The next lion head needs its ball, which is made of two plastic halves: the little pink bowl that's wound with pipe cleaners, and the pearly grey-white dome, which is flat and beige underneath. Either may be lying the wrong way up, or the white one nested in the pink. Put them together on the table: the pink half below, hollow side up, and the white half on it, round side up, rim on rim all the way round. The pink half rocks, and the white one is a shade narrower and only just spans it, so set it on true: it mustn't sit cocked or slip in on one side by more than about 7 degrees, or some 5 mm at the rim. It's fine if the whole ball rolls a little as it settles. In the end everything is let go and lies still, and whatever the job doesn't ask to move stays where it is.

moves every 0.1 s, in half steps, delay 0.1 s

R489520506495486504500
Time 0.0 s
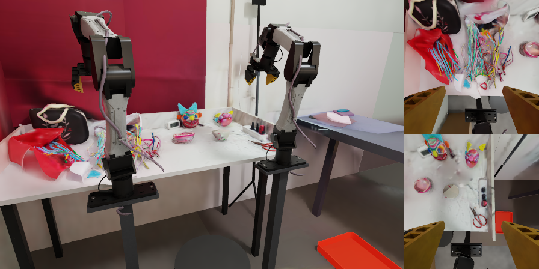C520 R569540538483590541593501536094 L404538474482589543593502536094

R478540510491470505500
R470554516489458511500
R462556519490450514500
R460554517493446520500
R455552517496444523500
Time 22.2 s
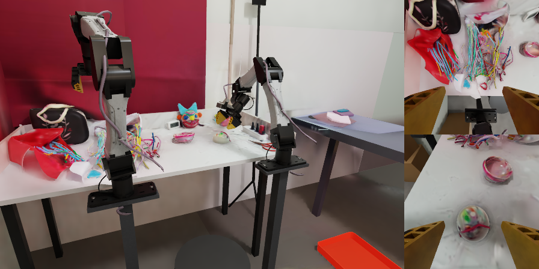C520 R530595546438571466453501588094 L404538474482589543593502536094

R503504501
R500504500
R500504500
R500504500
R495528498
R490544497
R489554489
R492550484495500498500
R492534486
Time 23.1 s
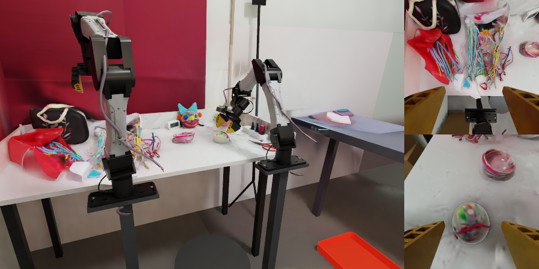C520 R530601547438571467453500588094 L404538474482589543593502536094

R491526486
R491524488
R491524486
R491518486495500498500
R491516488
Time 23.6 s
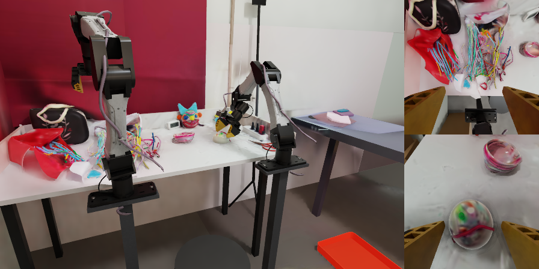C520 R529606547438571467453500588094 L404538474482589543593502536094

R491518488
R493522488
R493522488495500498500
R493516488495500498500
R493508488
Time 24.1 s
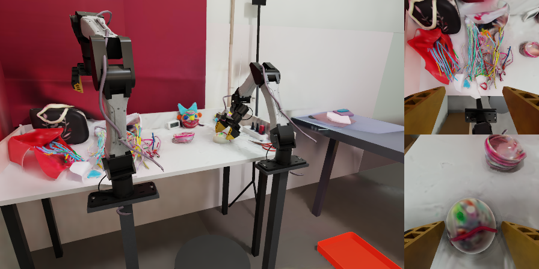C520 R529609547438571467453500588094 L404538474482589543593502536094

R493506488
R492504490
R494504489
R492504490
R495504491
R496502495
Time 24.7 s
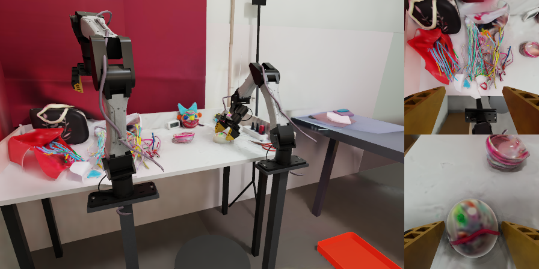C520 R529610546438571466453501588094 L404538474482589543593502536094

hold
hold
hold
R500500500500500500495
R500500500500500500495
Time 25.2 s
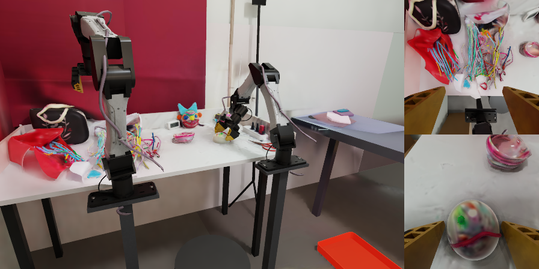C520 R528610545438571466453502588093 L404538474482589543593502536094

R500500500500500500493
R500500500500500500493
R500500500500500500493
R500500500500500500493
R500500500500500500495
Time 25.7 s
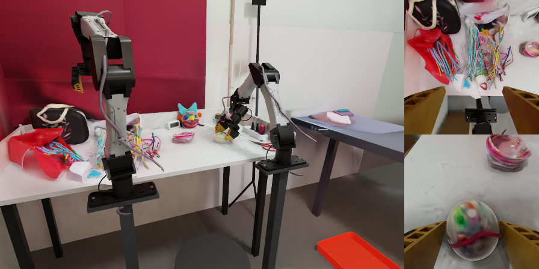C520 R528610545438571466453502588086 L404538474482589543593502536094

R500500500500500500495
R500492500500500500506
R500484500
R500466500
R499446503
R497418508
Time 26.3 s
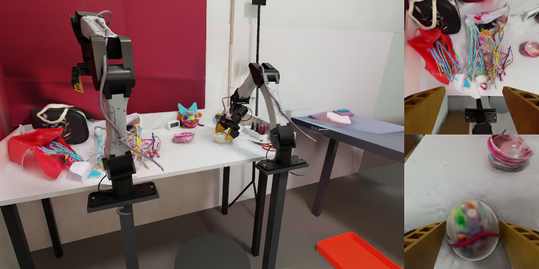C520 R529610544439570464453505588086 L404538474482589543593502536094

R494390519512500504500
R492400529517500506500
R492426529519500506500
R493454522515500505500
R495464515512500504500
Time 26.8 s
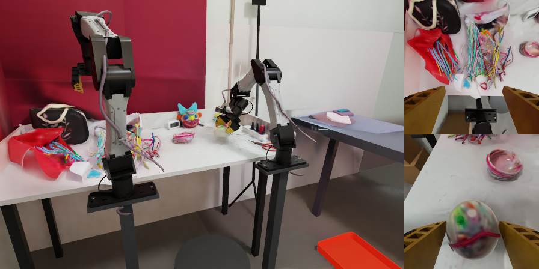C520 R529600543439570463453507588086 L404538474482589543593502536094

R495464515512500504500
R495464515512500504500
R497466514510500503500
R498472511508500503500
R498486507
hold
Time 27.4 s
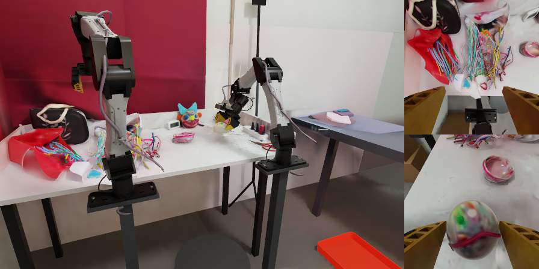C520 R528596545438571466453502588086 L404538474482589543593502536094

hold
hold
R472492504495502498500
R444482510492504497500
R427480510487506494500
R422500508480508493500
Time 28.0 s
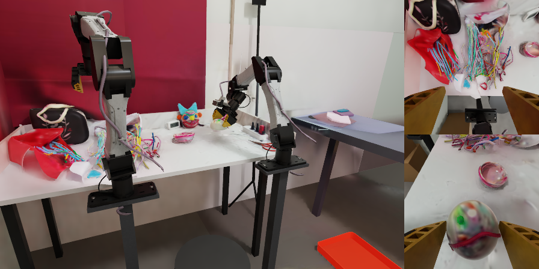C520 R523591547438572467453500588086 L404538474482589543593502536094

R422522508473512491500
R424532509472514489500
R422532508472514489500
R422528508472516489500
R426530509472514489500
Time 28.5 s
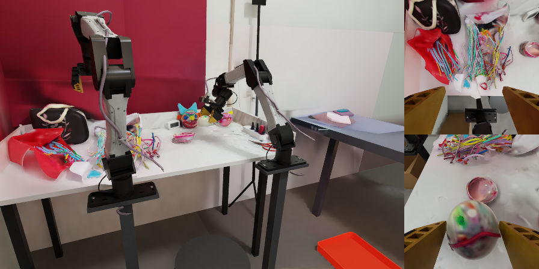C520 R506588550439571465456507590086 L404538474482589543593502536094

R450532504477512490500
R459538505480510493500
R465540505483508494500
R465542505485506493500
R468542499485504493500
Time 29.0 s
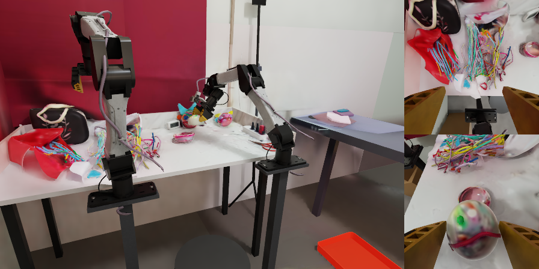C520 R495589552439570463461514591086 L404538474482589543593502536094

R473542497486502492500
R478540500487502494500
R481540501489502493500
R481540501490502495500
R480542499490502495500
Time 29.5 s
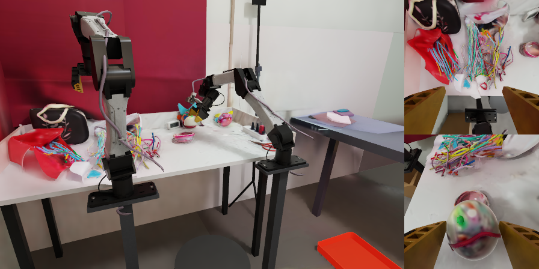C520 R491590553439569462462517591086 L404538474482589543593502536094

R484542497487502494500
R490540495489502493500
R494540496490500495500
R497538497492500495500
R497538497492500497500
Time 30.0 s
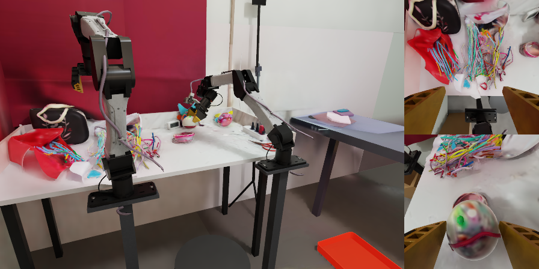C520 R488590553439569461463519591086 L404538474482589543593502536094

R499538496492500497500
R500534494492500495500
R500524496494500496500
R500512496
hold
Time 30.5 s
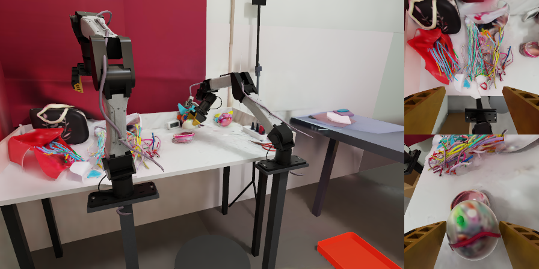C520 R488595552441569458463523590086 L404538474482589543593502536094

hold
hold
R488500492
R476500481
R465500475
R465498470
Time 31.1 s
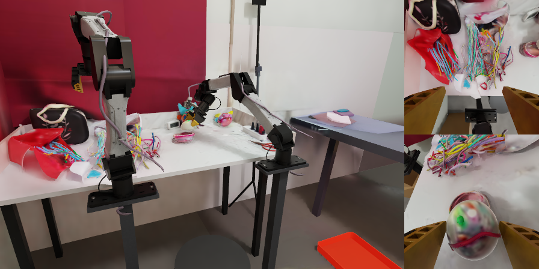C520 R486596551441569458463523590086 L404538474482589543593502536094

R478492481
R484492487
R488488492
R486486490
R486484490504500500500
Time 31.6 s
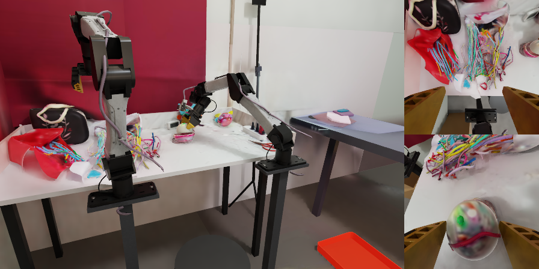C520 R480598547442569457463525590086 L404538474482589543593502536094

R488484492
R492486497
R496488500
R500490500
R502490499
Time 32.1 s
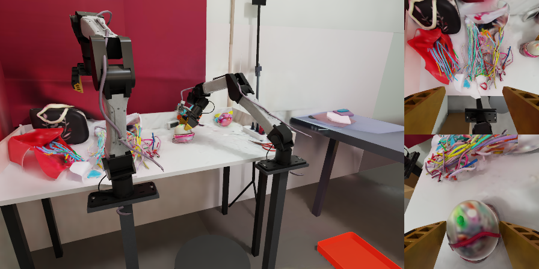C520 R478599545442569456463525589086 L404538474482589543593502536094

R503488501
R503484501
R503484503
R505482502
R503484503506500498500
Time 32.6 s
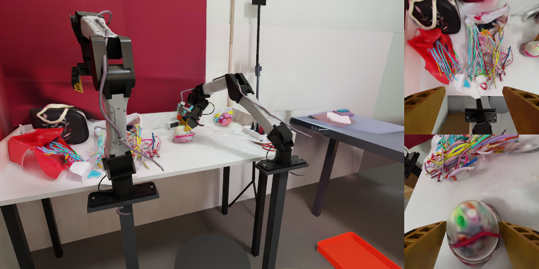C520 R478600545441568456463526589086 L404538474482589543593502536094

R503484503506500500500
R503482503506500500500
R503484503
R503484503
R503484501
R500488500
R499492498
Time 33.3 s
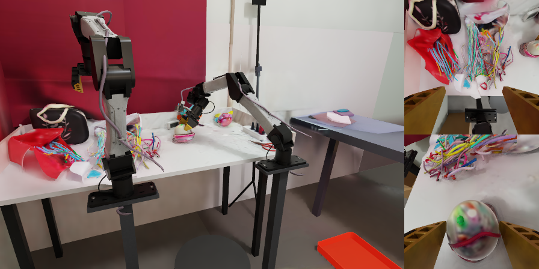C520 R478599545442570458463523590086 L404538474482589543593502536094

hold
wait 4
R499502498
hold
R499504498
hold
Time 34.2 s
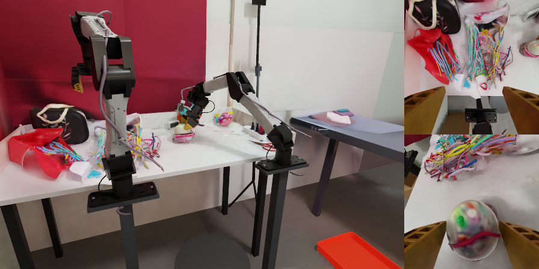C520 R478598545442570458463523590086 L404538474482589543593502536094

R499504498
hold
R500504500
hold
R498502501
